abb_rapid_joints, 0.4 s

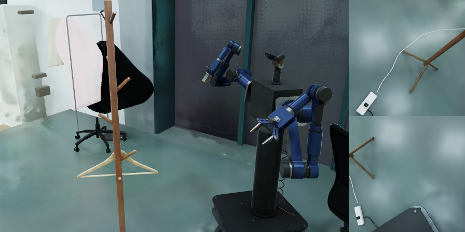R joints 99 -39 -146 -54 -144 -81, 248 -502 1165, 57 1 -82, -51 -78 -36, 75. L joints -94 -63 -143 100 -130 143, 322 522 1165, 78 0 -62, 30 -88 37, 75. Torso joints 30. Base. Camera 986 1809 1783, -20 -92 -34, -98 22 0
T_ROB_R: MoveAbsJ [99.5,-39.5,-146.1,-53.8,-143.8,-80.9], vmax, fine, tool0;
T_ROB_R: g_MoveTo 74.9;
T_ROB_L: MoveAbsJ [-94.2,-63.2,-143.4,99.8,-129.8,143.2], vmax, fine, tool0;
T_ROB_L: g_MoveTo 75.4;
Set_torso [30.0];
Set_base [0.0,0.0,0.0];

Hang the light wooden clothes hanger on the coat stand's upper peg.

Set_base [18.9,-3.1,-2.0];
